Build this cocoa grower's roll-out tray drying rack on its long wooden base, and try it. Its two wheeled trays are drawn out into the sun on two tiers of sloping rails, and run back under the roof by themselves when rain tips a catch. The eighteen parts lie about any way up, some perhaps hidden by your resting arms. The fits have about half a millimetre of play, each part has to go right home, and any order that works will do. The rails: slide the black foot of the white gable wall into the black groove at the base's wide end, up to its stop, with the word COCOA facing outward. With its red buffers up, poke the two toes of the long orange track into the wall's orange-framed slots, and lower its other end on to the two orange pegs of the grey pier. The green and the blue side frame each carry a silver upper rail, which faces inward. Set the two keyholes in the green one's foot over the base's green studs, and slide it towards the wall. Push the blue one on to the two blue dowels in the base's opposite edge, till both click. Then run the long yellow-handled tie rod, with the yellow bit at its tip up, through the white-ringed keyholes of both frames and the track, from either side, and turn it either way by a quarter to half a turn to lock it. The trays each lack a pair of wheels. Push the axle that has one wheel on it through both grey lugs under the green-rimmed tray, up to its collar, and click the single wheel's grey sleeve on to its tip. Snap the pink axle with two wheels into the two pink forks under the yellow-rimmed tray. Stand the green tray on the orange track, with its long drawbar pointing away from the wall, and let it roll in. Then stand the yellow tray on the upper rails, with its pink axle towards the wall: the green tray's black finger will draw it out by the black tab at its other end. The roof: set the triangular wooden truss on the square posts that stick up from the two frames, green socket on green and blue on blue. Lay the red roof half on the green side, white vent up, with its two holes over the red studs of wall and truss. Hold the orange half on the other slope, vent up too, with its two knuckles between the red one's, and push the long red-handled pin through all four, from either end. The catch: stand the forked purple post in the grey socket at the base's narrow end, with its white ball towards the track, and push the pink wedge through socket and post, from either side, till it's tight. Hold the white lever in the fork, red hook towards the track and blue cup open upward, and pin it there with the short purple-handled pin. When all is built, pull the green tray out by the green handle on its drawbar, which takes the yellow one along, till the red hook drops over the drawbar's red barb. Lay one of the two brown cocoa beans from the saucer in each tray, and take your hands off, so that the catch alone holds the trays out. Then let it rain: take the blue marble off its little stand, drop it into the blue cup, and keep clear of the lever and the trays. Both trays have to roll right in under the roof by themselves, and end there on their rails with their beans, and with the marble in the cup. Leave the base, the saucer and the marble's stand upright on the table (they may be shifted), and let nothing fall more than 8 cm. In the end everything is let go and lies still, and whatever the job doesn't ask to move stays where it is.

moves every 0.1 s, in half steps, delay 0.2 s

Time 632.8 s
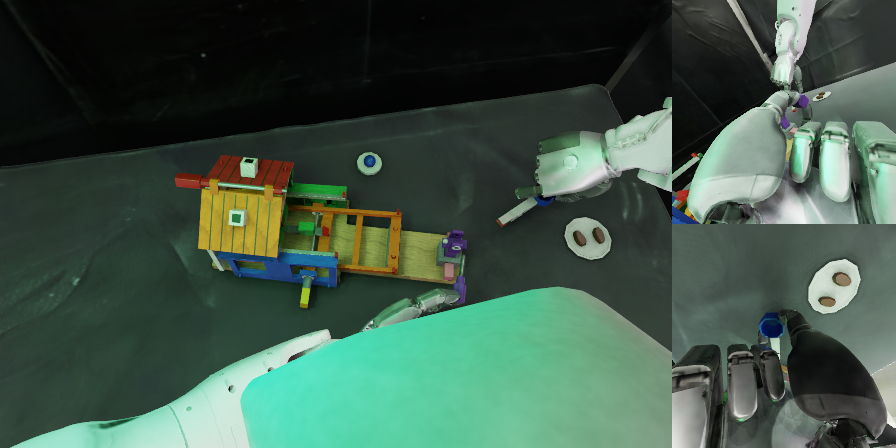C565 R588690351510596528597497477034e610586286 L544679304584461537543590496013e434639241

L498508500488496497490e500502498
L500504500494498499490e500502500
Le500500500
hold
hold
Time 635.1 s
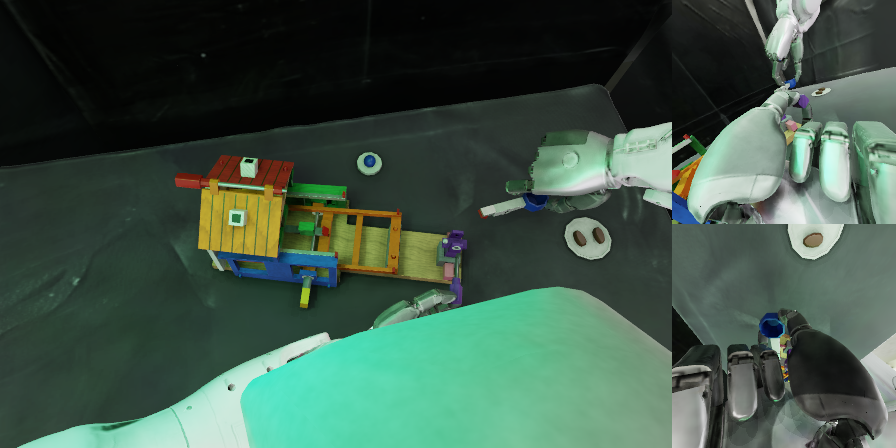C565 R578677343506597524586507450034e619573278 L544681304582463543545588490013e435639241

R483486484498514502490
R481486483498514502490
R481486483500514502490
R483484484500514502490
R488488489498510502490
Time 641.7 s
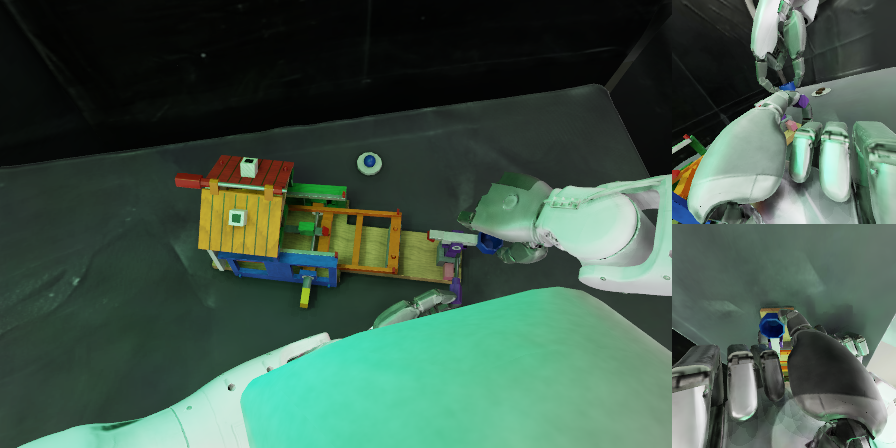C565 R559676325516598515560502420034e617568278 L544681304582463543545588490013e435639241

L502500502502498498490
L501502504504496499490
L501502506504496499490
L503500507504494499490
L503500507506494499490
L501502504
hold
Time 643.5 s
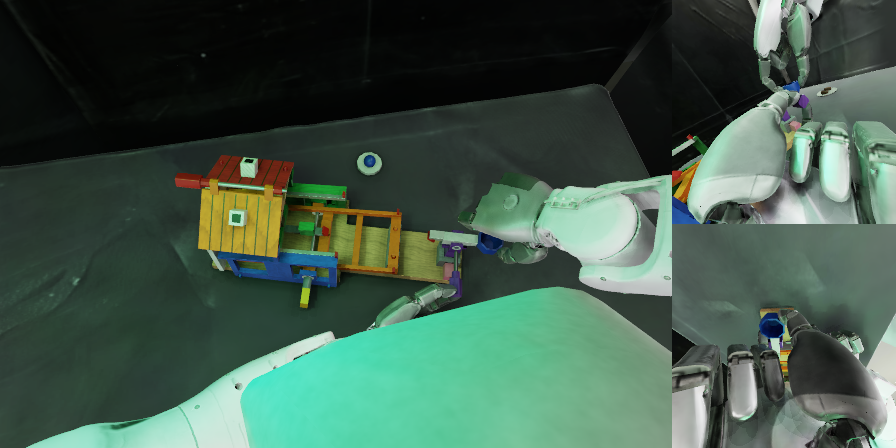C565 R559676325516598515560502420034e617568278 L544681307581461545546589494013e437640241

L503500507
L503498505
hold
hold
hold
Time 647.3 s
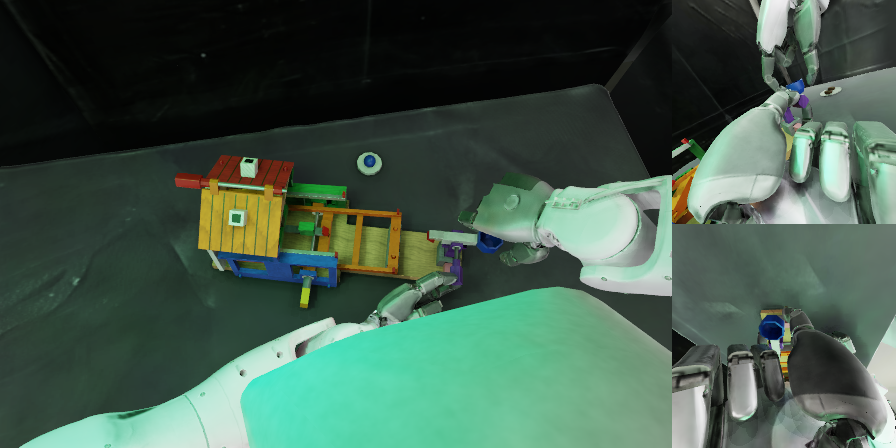C565 R560676325517597515560502420046e617568278 L545681311581461545546589494013e439640243

L501500506
L501500506
L501500506
L503500507
L502500509
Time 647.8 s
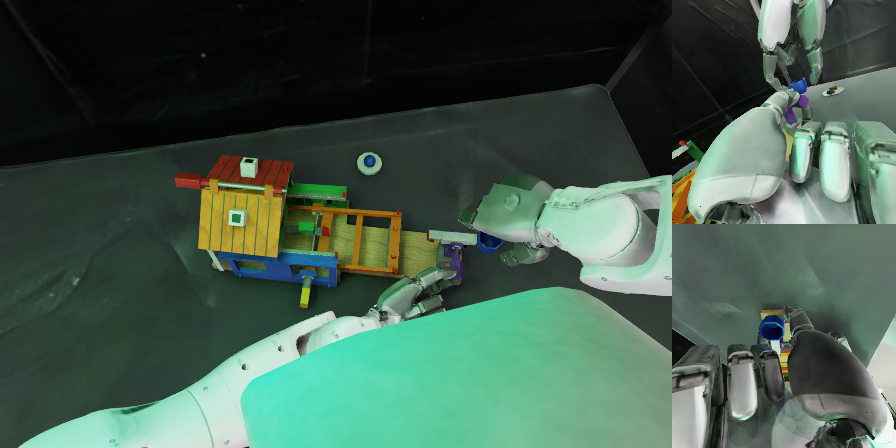C565 R560676325517597515560502420046e617568278 L545681314581461545546589494013e440640244

L501500504
L501500504
L501500506
L501500506
L501500506
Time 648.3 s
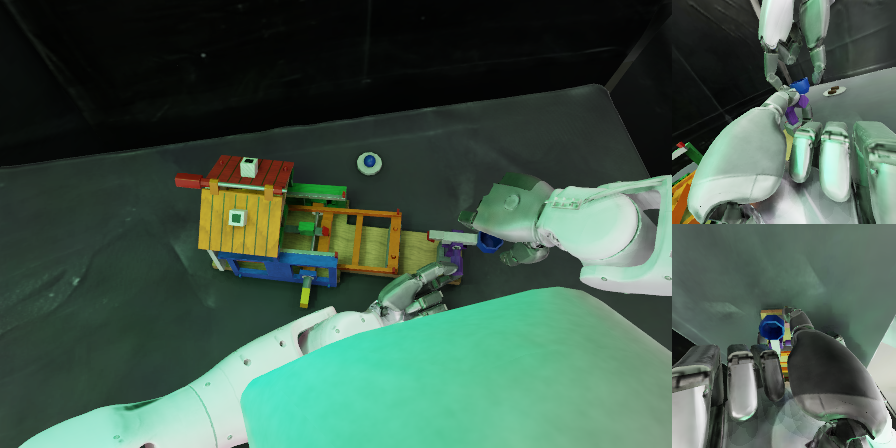C565 R560676325517597515560502420046e617568278 L545681315581461545546589494013e441640245

L500500508
L501500506
hold
hold
hold
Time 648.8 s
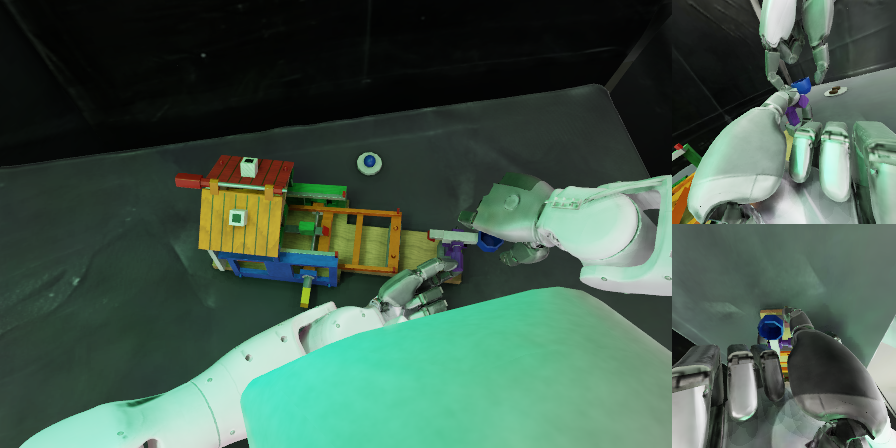C565 R560676325517597515560502420046e617568278 L545681316581461544546589493013e442639246

hold
L500500500500500500514
L500500500500500500506
hold
hold
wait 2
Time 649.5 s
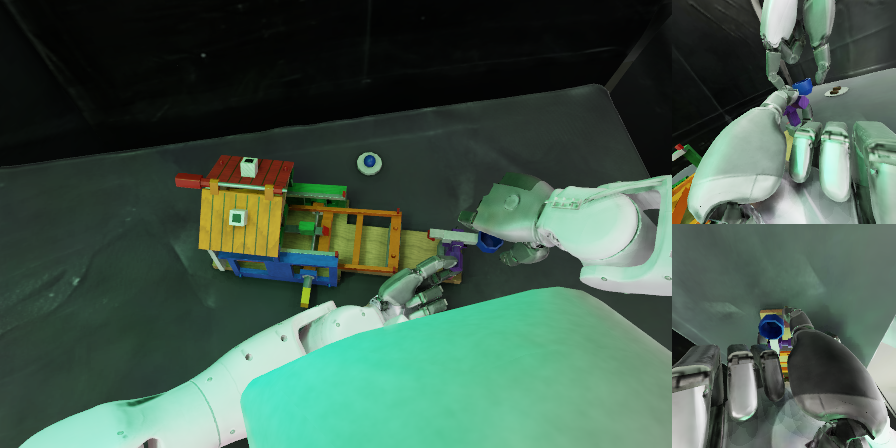C565 R560676325517597515560502420046e617568278 L545681317581461545546589494017e442639246

L501500496500500500509
L499500494500500500509
L499500494500500500505
hold
hold
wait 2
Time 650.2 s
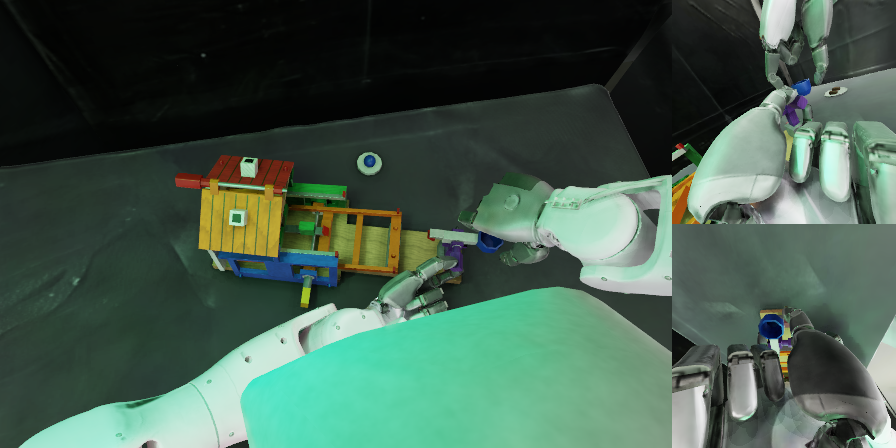C565 R560676325517597515560502420046e617568278 L545681316581461545546589494023e441640245

L498500489
L498502481
L497504479
L498502481
L498502483
L498502483
L499504485
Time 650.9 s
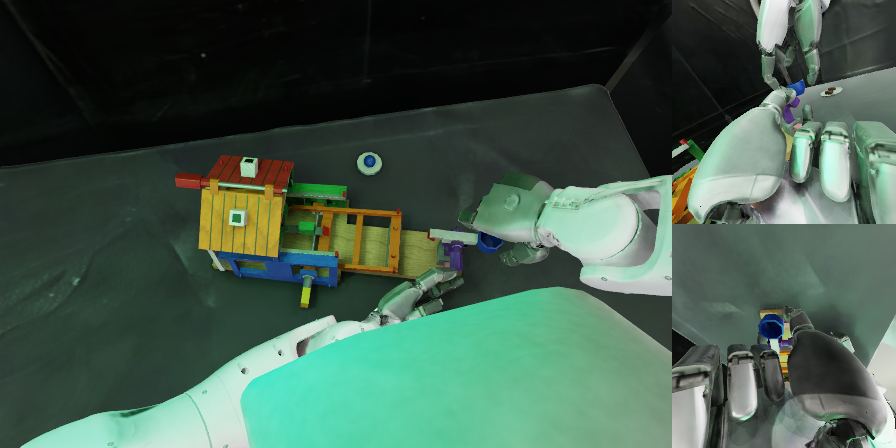C565 R560676325517597515560502420046e617568278 L545681311581461545546589494023e439640244

L499502487
L498502489
L498502491
L500500492
L500500492
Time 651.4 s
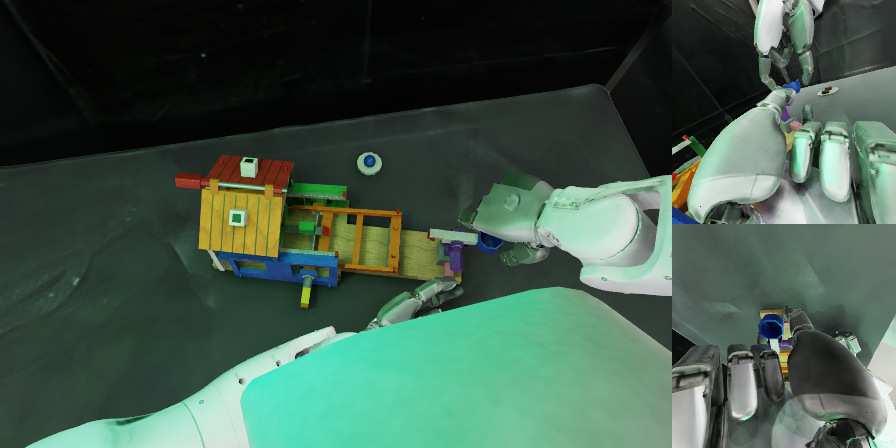C565 R560676325517597515560502420046e617568278 L545682308581461545546589494023e438640242

L499490496
L500476500
L500476502
L500490502500500500516
L500498502500500500516
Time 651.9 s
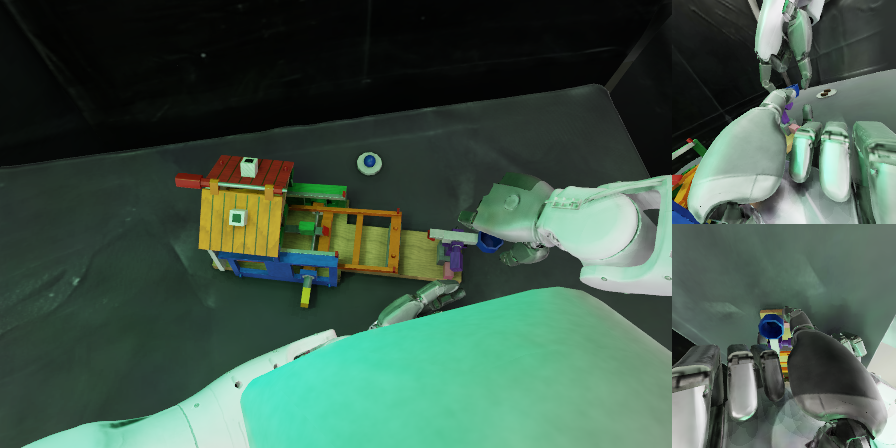C565 R560676325517597515560502420046e617568278 L545679307581461544546589494023e437640241

L500498500500500500509
hold
hold
hold
hold
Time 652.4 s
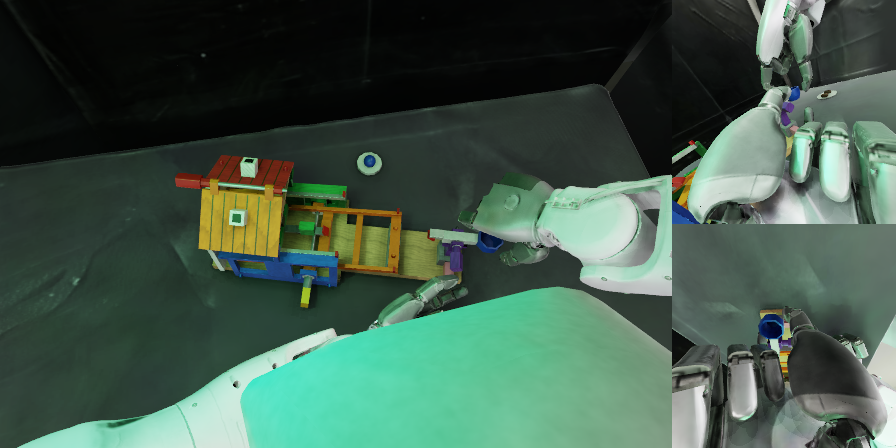C565 R560676325517597515560502420046e617568278 L545678307581461544546589494038e436639242

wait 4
L500478502e491492504
L499434504e477476511
L498426502e473472512
L498462500e487486505
L500494500
hold
hold
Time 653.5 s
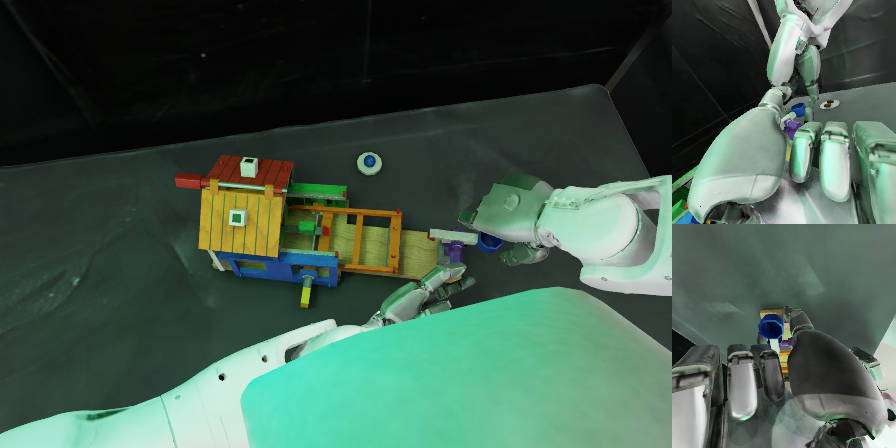C565 R560676325517597515560502420046e617568278 L545667307581461545546589494038e432635243

hold
L496496501e497500497
L486482509503498497500e492502488
L471464518508494494500e485504478
L455450527510492490500e479504468
L438438531514490491500e473502459
L421430533518488492500e466500451
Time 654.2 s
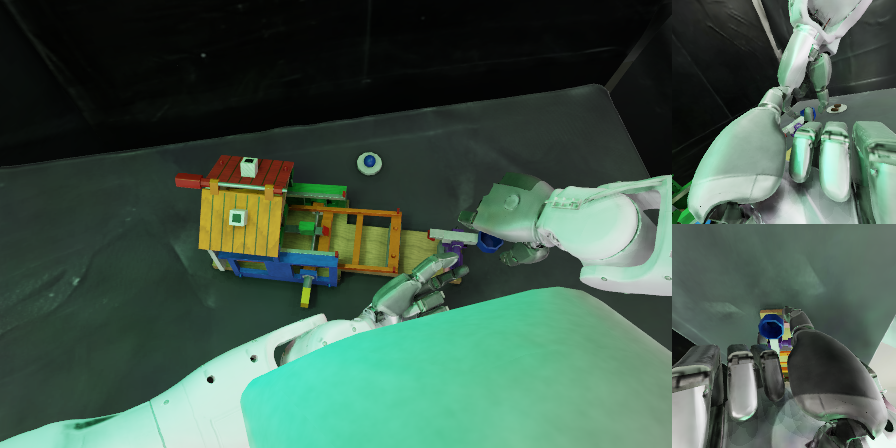C565 R560676325517597515560502420046e617568278 L540661310578457545549587498038e429636240

L406424532522488495500e464498444
L396422525527488500500e462494440
L391422518527488506500e461488440
L391424510528488511500e461482440
L395428501529490515500e464478442
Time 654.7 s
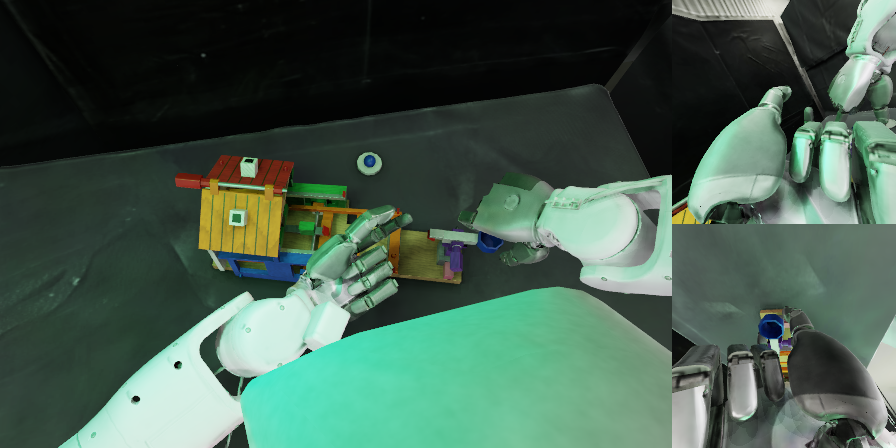C565 R560676325517597515560502420046e617568278 L517641318571445543551583522038e421635227

L405432493528492521500e465474445
L419438486527494525500e468472450
L435446481523496524500e473470457
L449456480519498523500e477472464
L463466483515498522500e482476473
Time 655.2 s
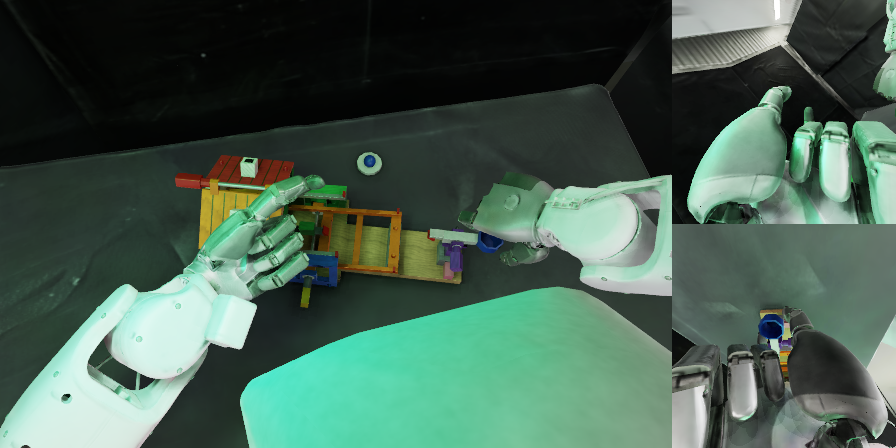C565 R560676325517597515560502420046e617568278 L492622318578447534535581547038e412629213

L476476486512500517500e488482481
L488486491506500510500e492488488
L495496497e497496495
hold
hold
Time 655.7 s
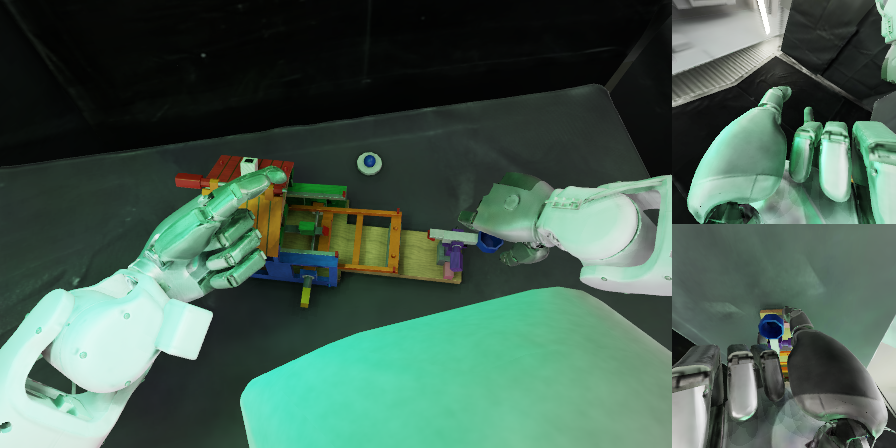C565 R560676325517597515560502420046e617568278 L485615314585455529523579556038e408624207

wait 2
L493502503503500503500e498498502
L472508516512498511500e495490505
L442514530522498521500e488480509
L416520536526498531500e483470511
L393524537528498539500e481464510
